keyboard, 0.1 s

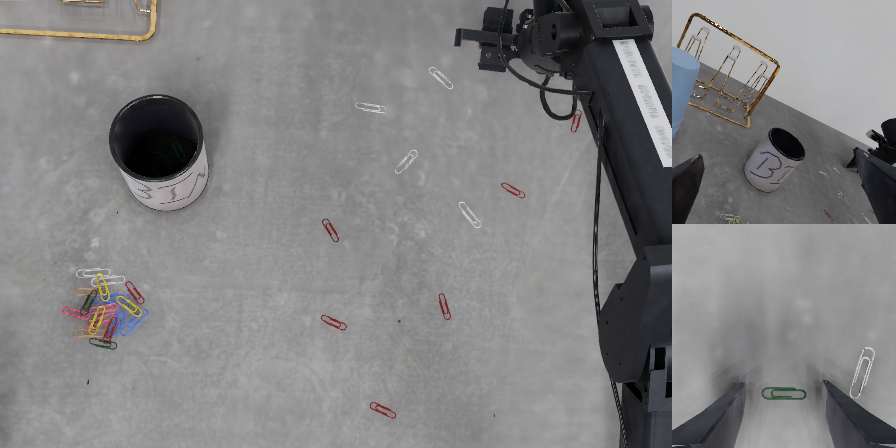R 258 855 431, 4 92 38, 100 0 -10, 45. L -257 647 66, 25 10 96, 81 -56 -15, 88. Camera 868, 6 96 27, 100 -6 0

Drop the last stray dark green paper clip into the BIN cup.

R> x19
